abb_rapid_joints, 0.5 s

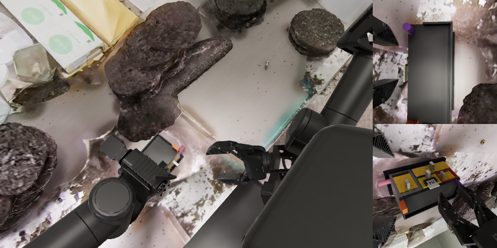R joints -53 -62 131 -136 -7 32 -48, 227 -80 164, 66 56 -50, 70 -22 68, 91. L joints -84 37 -117 -122 156 -7 68, 297 70 164, 1 0 -100, 9 -100 0, 57. Camera 178 68 946, 22 -23 -95, -72 -69 0
T_ROB_R: MoveAbsJ [-53.1,-62.2,130.9,-136.2,-6.6,31.6,-48.4], vmax, fine, tool0;
T_ROB_R: g_MoveTo 91.2;
T_ROB_L: MoveAbsJ [-84.0,36.6,-117.2,-121.9,155.9,-6.8,67.8], vmax, fine, tool0;
T_ROB_L: g_MoveTo 57.0;

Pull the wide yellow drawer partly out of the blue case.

T_ROB_R: MoveAbsJ [-50.6,-60.3,128.5,-136.0,-10.5,32.0,-50.7], vmax, fine, tool0;
T_ROB_R: g_MoveTo 54.4;
T_ROB_L: MoveAbsJ [-86.6,48.3,-119.6,-126.9,152.9,-0.3,66.6], vmax, fine, tool0;
T_ROB_L: g_MoveTo 59.6;
